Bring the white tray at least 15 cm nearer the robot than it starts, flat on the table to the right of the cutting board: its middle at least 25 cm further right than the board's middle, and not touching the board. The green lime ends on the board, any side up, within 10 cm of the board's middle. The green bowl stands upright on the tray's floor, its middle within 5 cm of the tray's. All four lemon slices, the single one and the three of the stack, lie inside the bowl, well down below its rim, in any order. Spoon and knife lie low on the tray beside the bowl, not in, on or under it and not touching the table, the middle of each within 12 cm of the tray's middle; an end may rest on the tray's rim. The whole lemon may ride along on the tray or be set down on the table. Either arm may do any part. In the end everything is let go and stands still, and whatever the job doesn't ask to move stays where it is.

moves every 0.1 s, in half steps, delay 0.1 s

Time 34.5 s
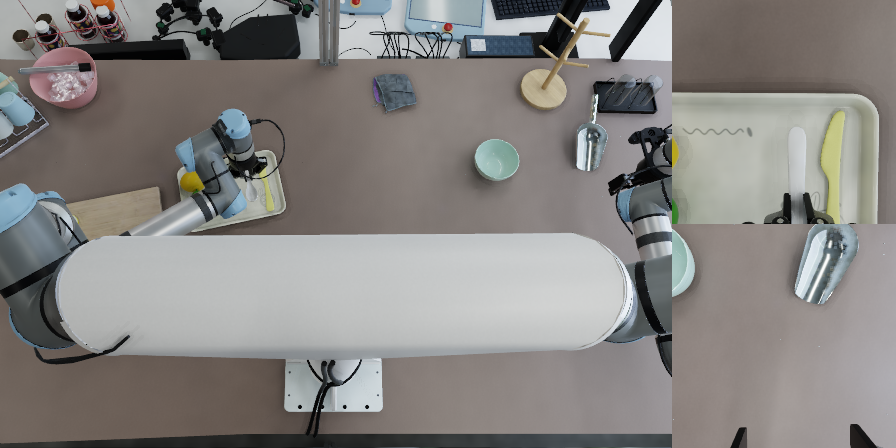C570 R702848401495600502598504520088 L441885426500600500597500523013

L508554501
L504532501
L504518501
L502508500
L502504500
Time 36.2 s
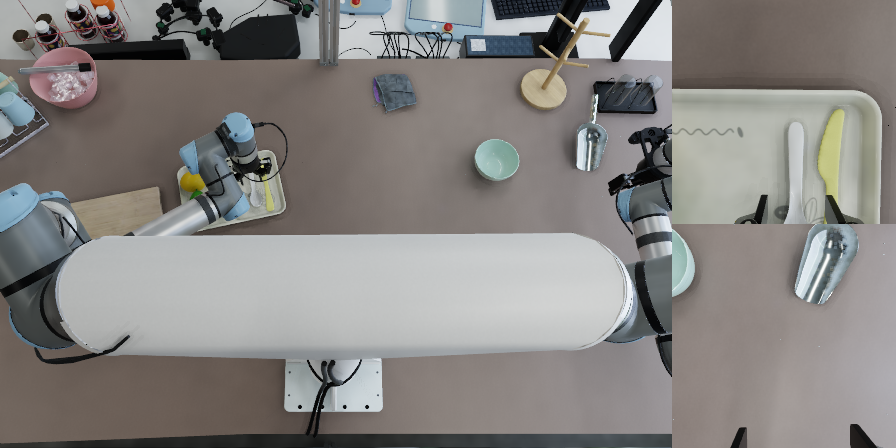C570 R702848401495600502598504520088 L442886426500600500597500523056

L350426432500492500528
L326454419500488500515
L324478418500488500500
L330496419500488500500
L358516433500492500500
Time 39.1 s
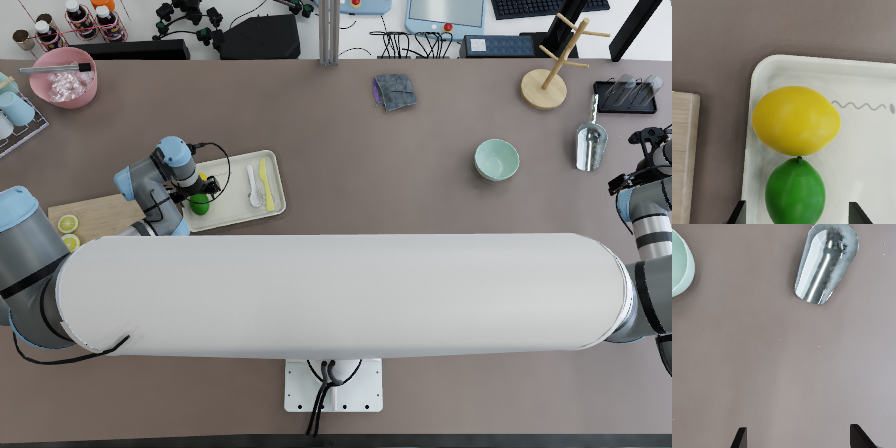C570 R702848401495600502598504520088 L405887408500600500595500531087

L500534498
L500522498
L500514498
L498508498
L498506500
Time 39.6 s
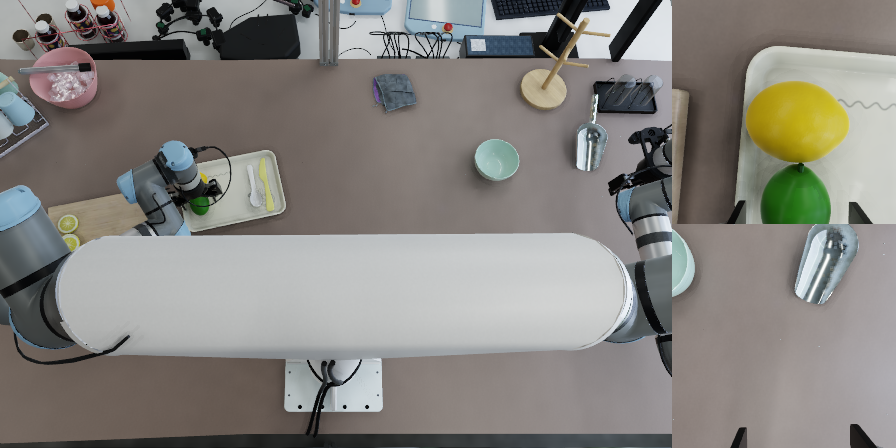C570 R702848401495600502598504520088 L405891408500600500595500531087

L498504500
hold
hold
hold
hold
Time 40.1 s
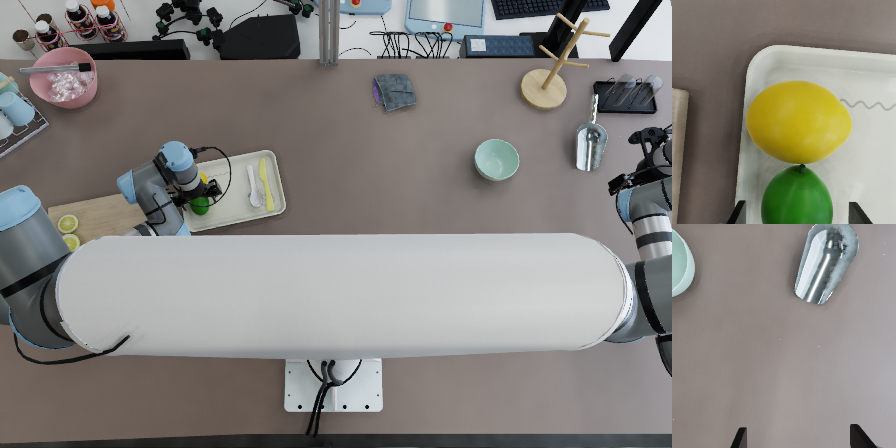C570 R702848401495600502598504520088 L405892408500600500595500531087

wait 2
L500500500500500500460
L500500500500500500460
L500500500500500500460
hold
L500500500500500500460
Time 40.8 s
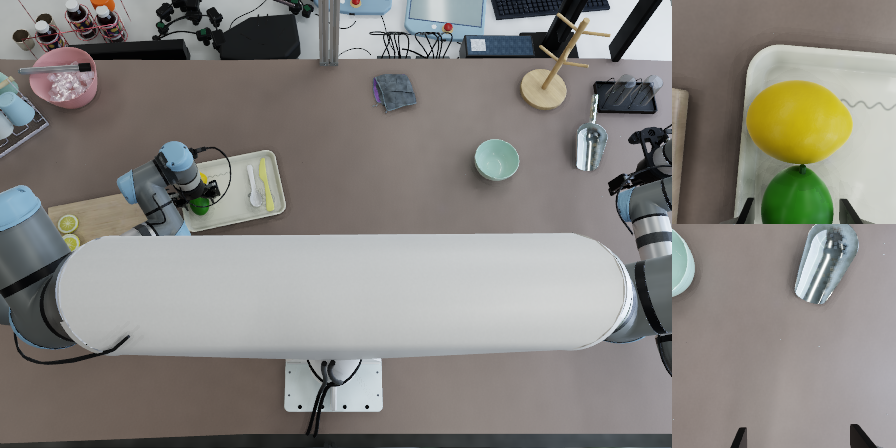C570 R702848401495600502598504520088 L405892408500600500595500531067

L500500500500500500460
L500500500500500500460
L500500500500500500460
L500500500500500500460
R500500500500500500460 L500474500
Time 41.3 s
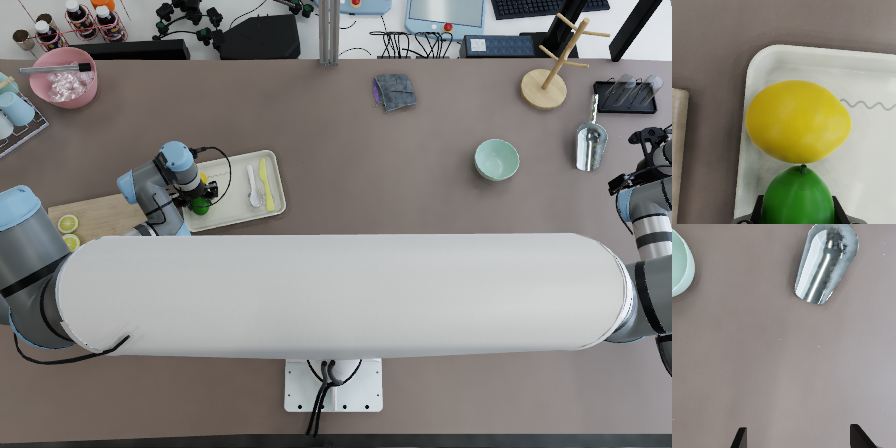C570 R702848401495600502598504520088 L405892408500600500595500531058

R500500500500500500460 L500448500
R482506510500504502460 L483404494500502500490
R465514519500508502490 L463368489502506500490
R430528540501518506466 L413374471500514500490
R399540558501528510482 L369392455500520500490
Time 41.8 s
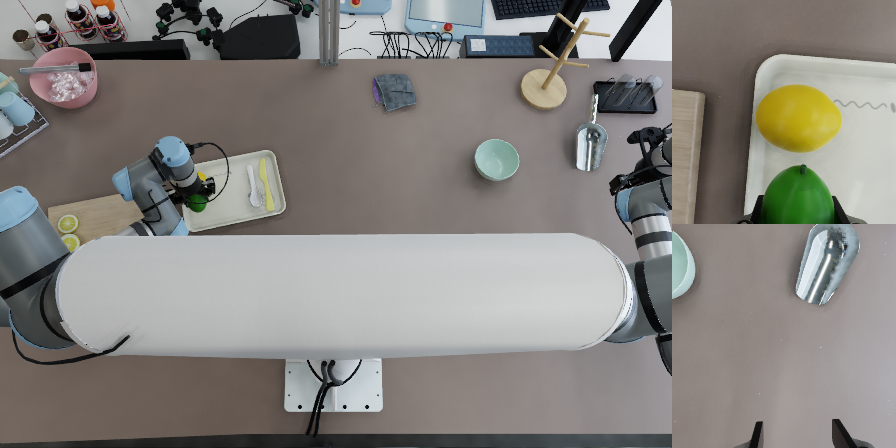C570 R700849402495600502598505518055 L403883407500600500595500530058

R368552576500542514500 L331426442500528500490
R344562587499554518500 L306456432500534500490
R329568595501564522500 L294474426500536500490
R320572600501570524500 L287486423500538500490
R316572601500572526500 L291498424500536500490
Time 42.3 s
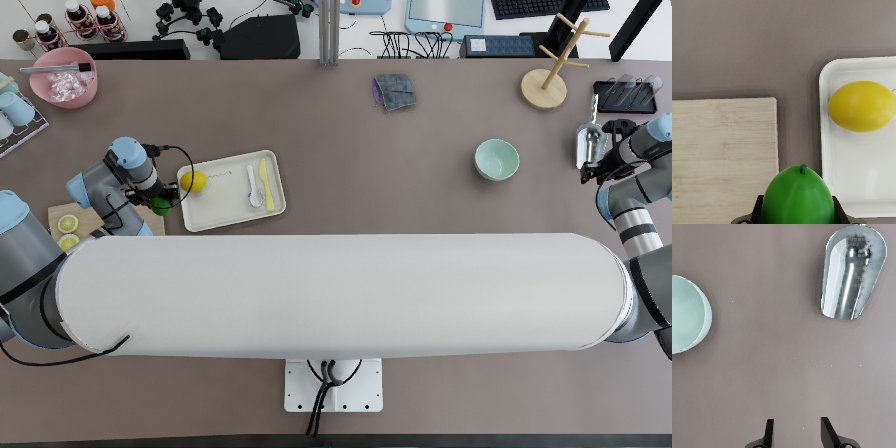C570 R681857414488599505599512496044 L378872399500600500599500516058

R316572601500572526500 L294508426500534500490
R327574595499566524500 L321536436500528500490
R340574588499558520500 L346560446500522500490
R371576570500544516500 L393578460500514500490
R397576556500532512500 L431588474500508500490
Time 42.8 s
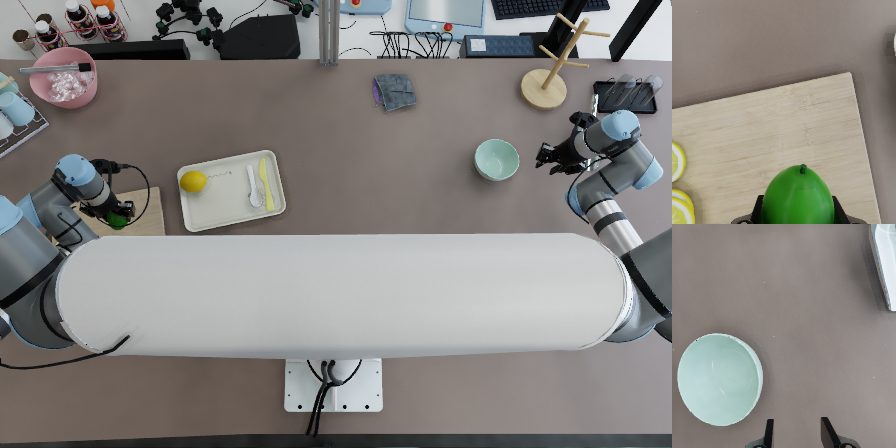C570 R655868428479597511589523462044 L350876389500600500600500500058

R432570537501520508500 L460580484
R456562522499512506500 L479568491
R476544511500506502500 L490546497
R487528506 L496528499
R493514503 L498516500
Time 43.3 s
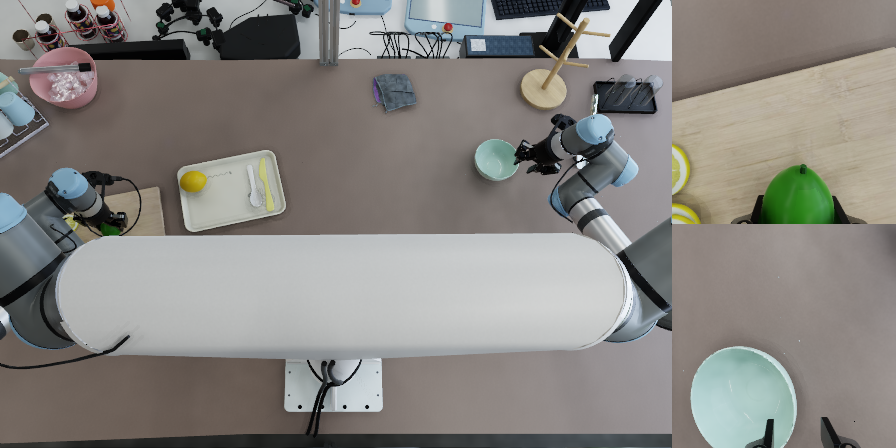C570 R645877434476596513584527452044 L343886386500600500600500497058

R498506502 L500508500
hold
hold
hold
hold
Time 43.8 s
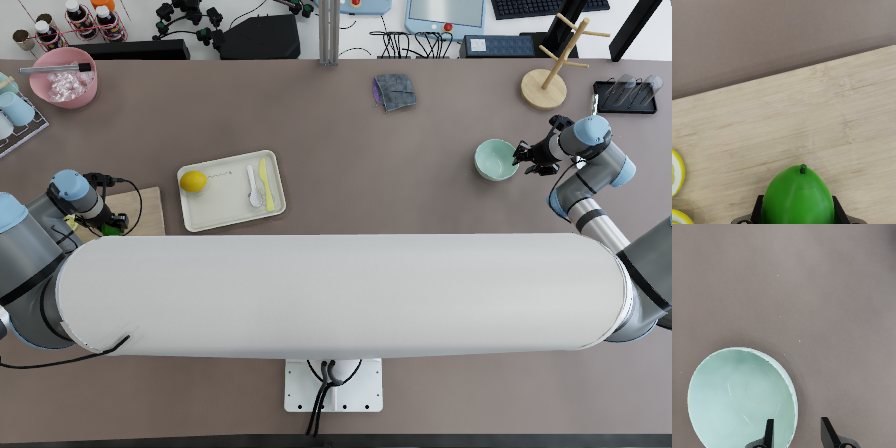C570 R644879434477596513584527452044 L344888386500600500600500497058

hold
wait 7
R495516505 L500500500500500500529
R491532509 L500500500500500500529
R488546510 L500476500500500500529
R486552512 L500454500500500500529
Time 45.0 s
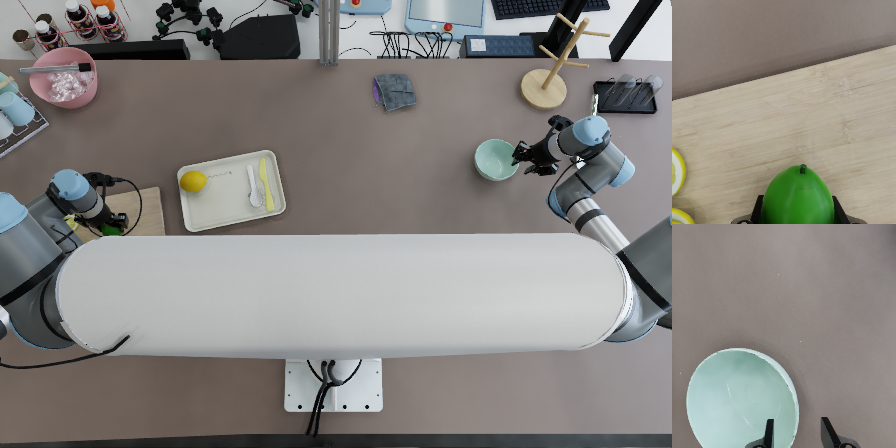C570 R644880435477596513584527452044 L343888386500600500600500497059

R488548510 L469422504500500500527
R489540507 L438396509500502500510
R493528505 L384418518500510500500
R495518503 L339444524500516500500
R498510502 L318488527500522500500
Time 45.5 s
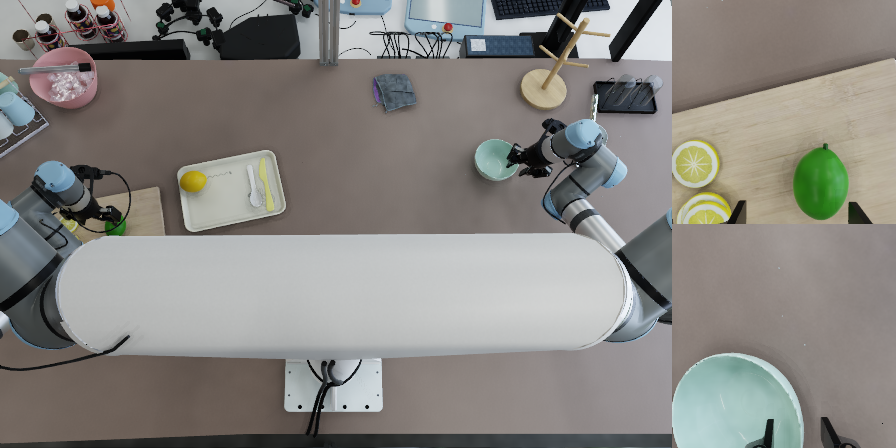C570 R642887436477596513584527452044 L337877387500600500600500496087

R498504500 L311524526500524500500
L348556521500522498500
L386578518500518498500
L428580512500512498500
L459574506500508500500
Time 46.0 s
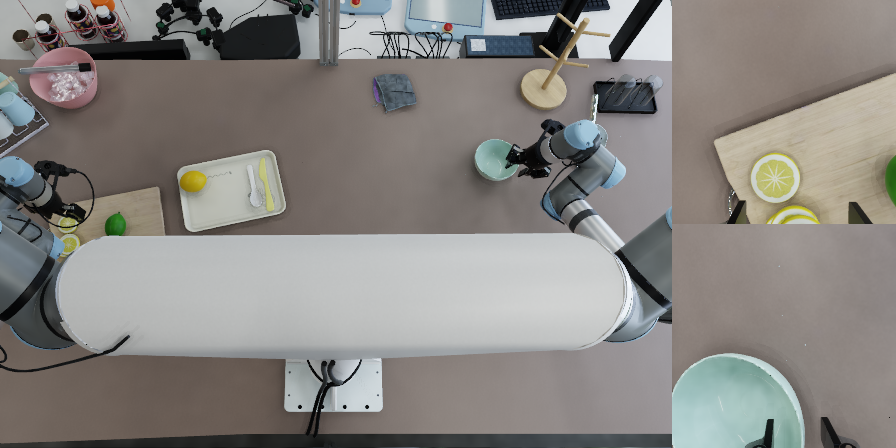C570 R642888436477596513584527452044 L312881391500600500599500485087

L479552503
L492534501
L498520502
L500510502
L500506502
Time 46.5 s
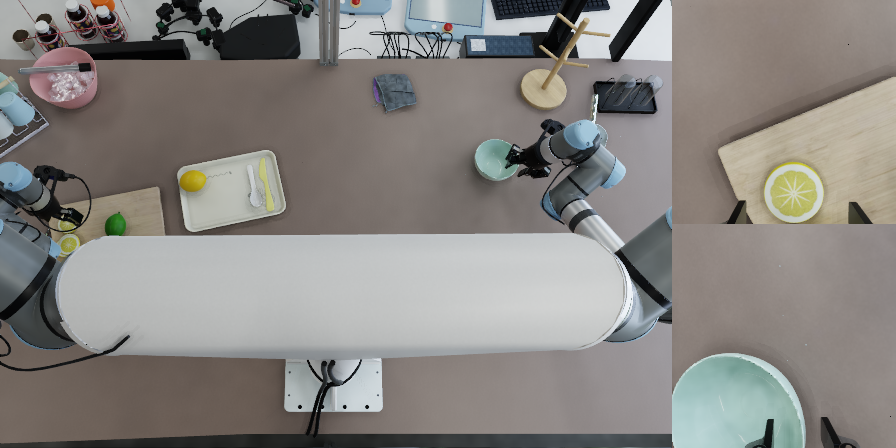C570 R642887436477596513584527452044 L308888391500600500598500482087

hold
hold
hold
hold
hold
R502500502500500500460
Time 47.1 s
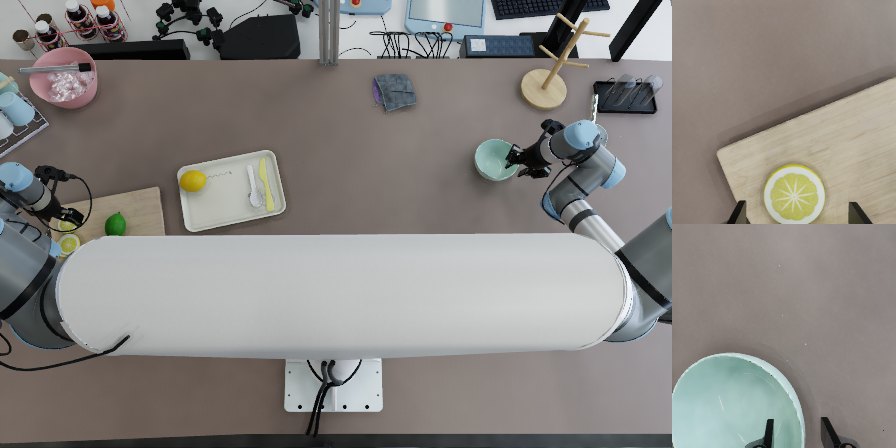C570 R642887436477596513584527452044 L308889392500600500598500482087

R502500502500500500460
R502500502500500500460
hold
R500500502500500500466
R498500502500500502482
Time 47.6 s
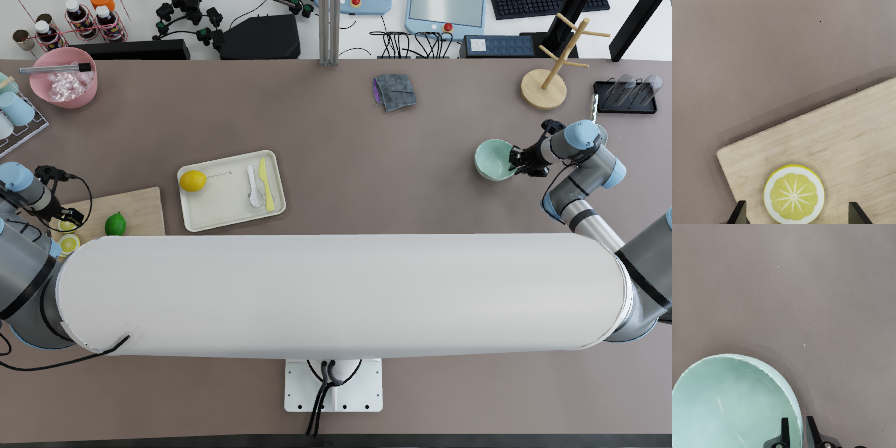C570 R642888436477596513584527452012 L308889392500600500598500482087

R498500502500500502495
R498500500500500500495
R498500500500500500495
hold
hold
